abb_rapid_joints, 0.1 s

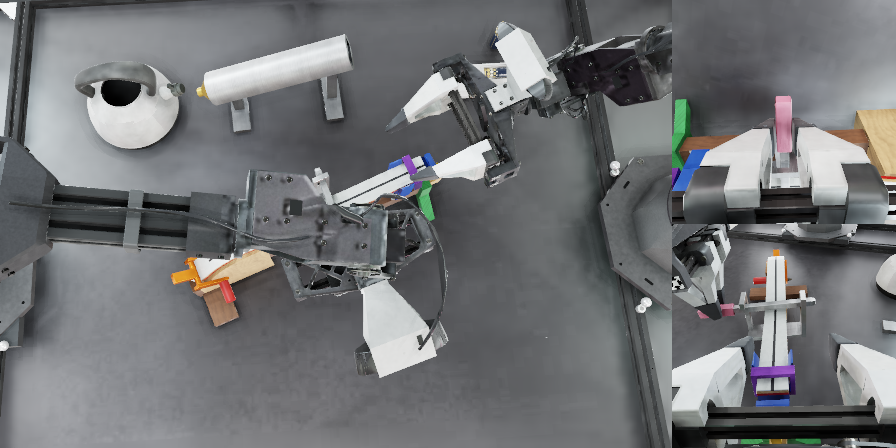R joints -44 8 56 -69 -65 25, 92 -105 138, -31 93 -20, 95 31 0, 59. L joints -6 33 -21 6 79 66, -29 -35 101, 12 1 -99, -29 96 -3, 12. Camera -164 -5 782, 26 -2 -97, -7 -100 0
T_ROB_R: MoveAbsJ [-44.0,7.7,56.2,-69.1,-65.1,25.3], vmax, fine, tool0;
T_ROB_R: g_MoveTo 59.2;
T_ROB_L: MoveAbsJ [-5.9,33.5,-21.0,6.4,78.7,65.7], vmax, fine, tool0;
T_ROB_L: g_MoveTo 11.5;

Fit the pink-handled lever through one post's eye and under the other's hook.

T_ROB_R: g_MoveTo 60.1;
T_ROB_L: MoveAbsJ [-5.0,32.2,-20.2,4.9,78.0,66.4], vmax, fine, tool0;
T_ROB_L: g_MoveTo 0.0;
